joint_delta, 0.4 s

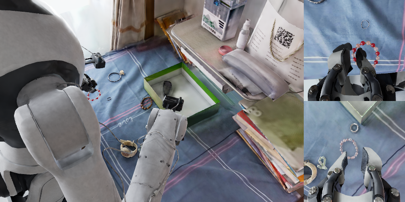R joints -81 -48 60 -117 -56 0 67, 348 -161 69, 35 29 -89, 64 -77 0, 27. L joints 122 -59 -69 -136 78 30 -60, 210 205 72, 43 -4 -90, -7 -100 1, 7. Camera -24 -572 920, 37 53 -77, 83 -56 1

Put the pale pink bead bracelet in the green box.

R493506497508497499489499 L500500500500500500500493
